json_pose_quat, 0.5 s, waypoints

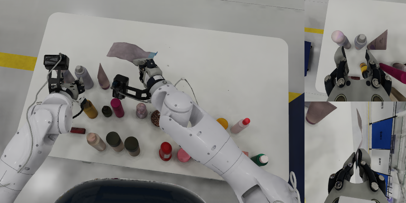R 601 46 224, 78 45 -43, 52 -9 85, 8. L 554 274 154, 73 4 -68, 5 -100 1, 54. Camera 207 -14 1067, 30 2 -95, 6 -100 0
{"right": {"position": [0.601, 0.046, 0.224], "rotation": [0.183, 0.544, 0.648, 0.500], "gripper": 0.008}, "left": {"position": [0.554, 0.274, 0.154], "rotation": [0.008, -0.917, -0.025, -0.398], "gripper": 0.054}}

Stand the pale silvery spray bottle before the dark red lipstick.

{"right": {"position": [0.602, 0.029, 0.227], "rotation": [0.183, 0.554, 0.642, 0.497], "gripper": 0.000}, "left": {"position": [0.561, 0.260, 0.153], "rotation": [0.007, -0.917, -0.025, -0.397], "gripper": 0.055}}
